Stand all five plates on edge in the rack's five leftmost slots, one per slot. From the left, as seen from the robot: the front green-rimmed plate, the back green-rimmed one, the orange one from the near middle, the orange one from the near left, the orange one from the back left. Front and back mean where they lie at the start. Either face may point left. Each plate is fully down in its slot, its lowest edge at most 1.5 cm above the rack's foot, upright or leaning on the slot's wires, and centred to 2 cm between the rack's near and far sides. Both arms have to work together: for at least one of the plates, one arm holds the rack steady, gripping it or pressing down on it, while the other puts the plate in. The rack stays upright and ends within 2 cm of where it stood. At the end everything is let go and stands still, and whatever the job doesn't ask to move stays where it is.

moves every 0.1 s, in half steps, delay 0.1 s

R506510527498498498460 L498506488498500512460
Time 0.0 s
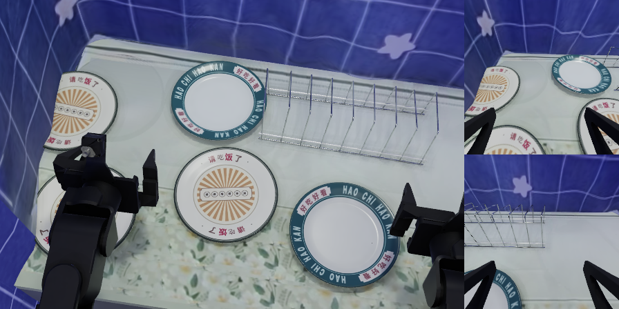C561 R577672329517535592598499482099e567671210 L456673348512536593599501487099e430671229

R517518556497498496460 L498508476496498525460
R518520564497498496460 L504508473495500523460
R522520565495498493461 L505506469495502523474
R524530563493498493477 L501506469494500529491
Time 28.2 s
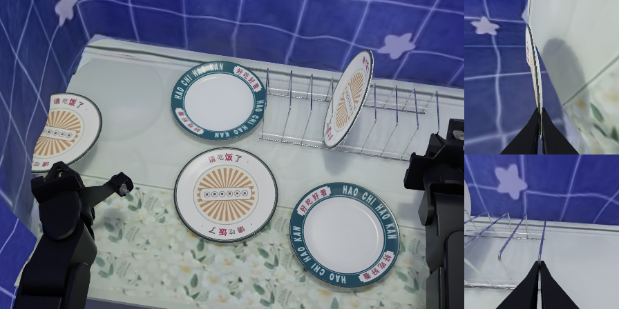C561 R583683359516537591599494485002e573667237 L427689349466534588514594468002e424669232

L494488487
L495488491
L495488493
L495490493
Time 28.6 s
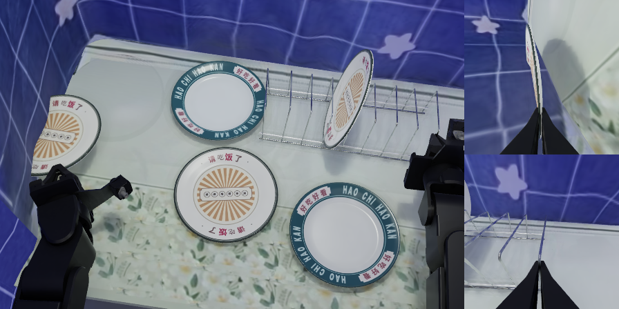C561 R583683359516537591599494485002e573667237 L426688348466534588513594468002e424669230

L497492494
L499496496
hold
hold
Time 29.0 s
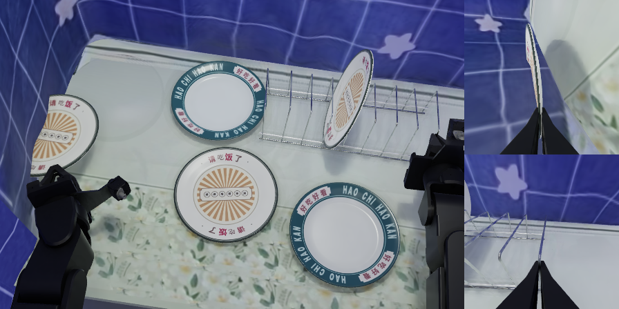C561 R583683359516537591599494485002e573667237 L426687347466534588513594469002e424669229

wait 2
L509496503502500498498e501500504
L536486511507504493498e505502509
L576468523516510485498e511504521
L620450533525514476498e519506534
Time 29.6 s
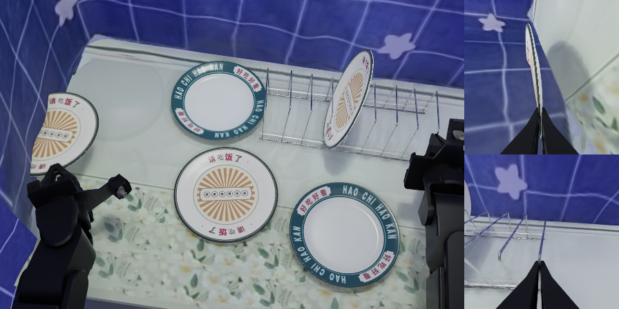C561 R583683359516537591599494485002e573667237 L430685347468531590518595474002e425669231

L653434534529516467498e527508546
L677414536532516459498e537508559
L696402523533518451498e546508566
L703400506530520443498e549506568
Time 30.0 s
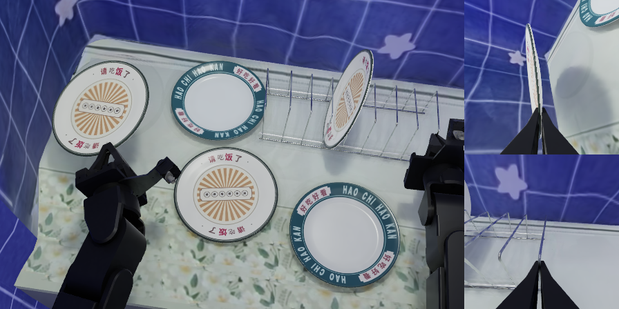C561 R583683359516537591599494485002e573667237 L454674351479520596538592489002e427670237

L698402488523520440498e551502569
L694408471517522437498e553498573
L688414456511522436498e557494572
L680426443503524439498e559492572
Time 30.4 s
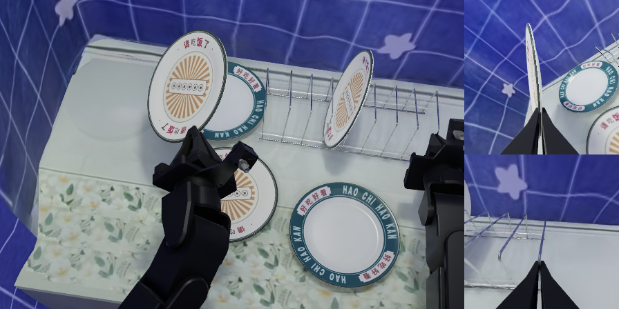C561 R583683359516537591599494485002e573667237 L493657346497512599578563494002e437670250

L670440432493524440498e563488569
L654454424486526447498e560486566
L642466420483526454498e558484560
L623476417480524463498e555482555
